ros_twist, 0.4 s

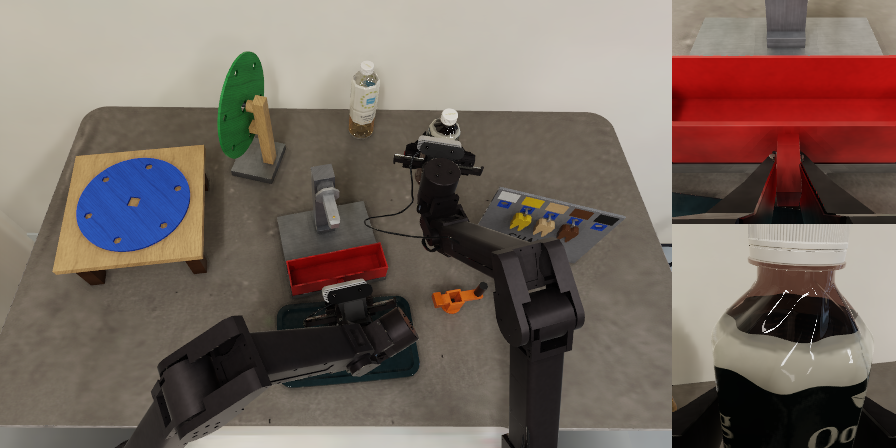R 611 -221 165, 97 -21 -10, -21 -98 2, 58. L 327 -19 42, 83 20 -52, 23 -97 0, 12. Camera 1 3 873, 50 -1 -87, 0 -100 1

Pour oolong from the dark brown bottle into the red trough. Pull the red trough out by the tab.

right_twist: {linear: {x: 0.000, y: -0.001, z: 0.002}, angular: {x: -0.01, y: 0.00, z: 0.00}}
right_gripper: {position: 0.046}
left_twist: {linear: {x: -0.002, y: -0.001, z: -0.001}, angular: {x: 0.00, y: 0.00, z: 0.00}}
left_gripper: {position: 0.050}
